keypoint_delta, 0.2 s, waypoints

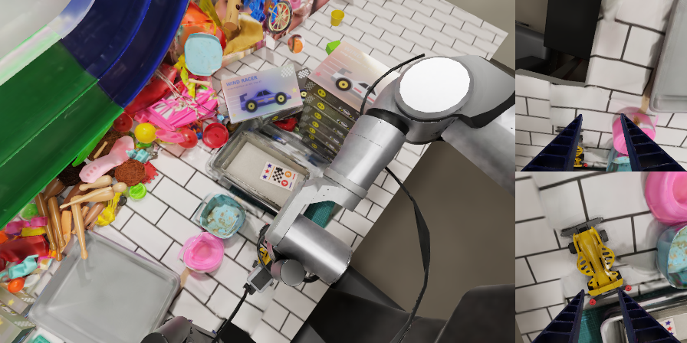R 50 687 38, -13 99 -4, -74 -7 67, 45. L -121 644 -135, -1 100 -2, -93 -1 37, 51. Camera 771, 1 94 34, 100 -1 0

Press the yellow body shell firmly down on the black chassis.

R487508498531500512508505496 L499500499498500504506500501
